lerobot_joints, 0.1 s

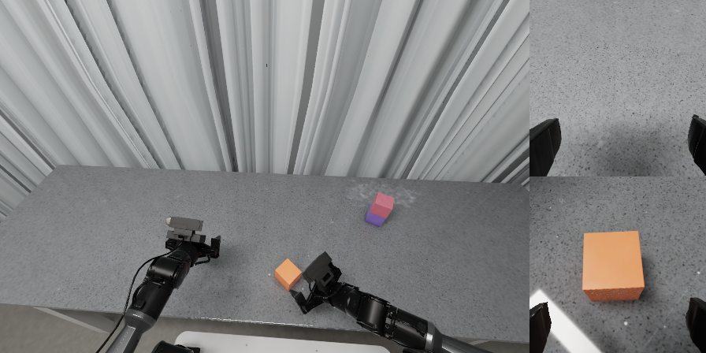R joints 58 67 -45 -23 31 36, 194 -45 95, 49 48 -73, 70 -72 0, 99. L joints -11 57 -46 4 34 -10, 284 274 160, 76 -10 -64, -11 -99 1, 98. Camera -52 62 780, 70 4 -71, 5 -100 0
{"right_j1.pos": 58.5, "right_j2.pos": 67.1, "right_j3.pos": -45.4, "right_j4.pos": -23.3, "right_j5.pos": 31.1, "right_j6.pos": 35.7, "right_grip.pos": 99, "left_j1.pos": -11.5, "left_j2.pos": 57.0, "left_j3.pos": -45.5, "left_j4.pos": 4.4, "left_j5.pos": 34.0, "left_j6.pos": -9.6, "left_grip.pos": 99}

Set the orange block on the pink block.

{"right_j1.pos": 58.3, "right_j2.pos": 67.5, "right_j3.pos": -45.5, "right_j4.pos": -23.0, "right_j5.pos": 30.5, "right_j6.pos": 35.4, "right_grip.pos": 100, "left_j1.pos": -11.5, "left_j2.pos": 57.0, "left_j3.pos": -45.5, "left_j4.pos": 4.4, "left_j5.pos": 34.0, "left_j6.pos": -9.6, "left_grip.pos": 100}
